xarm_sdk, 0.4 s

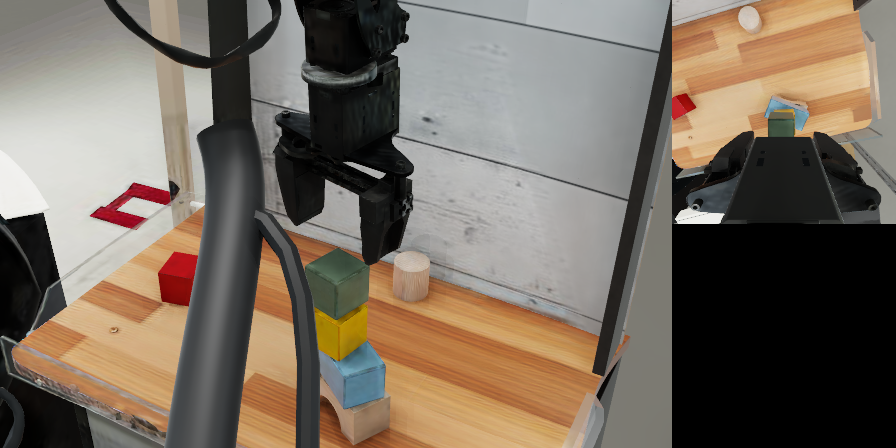R 255 -47 152, 3 -1 -100, -26 -96 1, 56. Camera -136 -258 436, 74 40 -54, 48 -88 0
arm.set_servo_cartesian([255.2, -46.7, 151.8, 179.7, -1.8, -15.2])
arm.set_gripper_position(850)

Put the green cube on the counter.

arm.set_servo_cartesian([252.5, -46.4, 140.8, 180.1, -0.1, -15.7])
